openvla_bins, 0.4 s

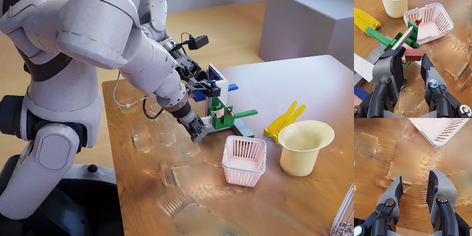R 61 45 1020, 44 59 68, 52 45 -73, 34. L 82 -110 1150, 71 69 -12, -56 45 -69, 20. Camera 822, 0 -81 -59

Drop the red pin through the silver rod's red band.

121 149 121 137 154 143 72 167 146 101 128 129 128 12
